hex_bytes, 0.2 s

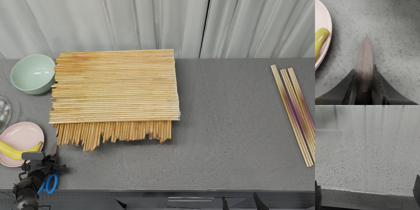R 254 955 171, -11 27 96, 99 1 11, 100. L -429 986 329, -2 67 75, 100 8 -4, 19. Camera 1011, -2 87 49, 100 3 0

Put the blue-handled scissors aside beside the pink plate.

8008008008008008000007D5804832800800800FFF
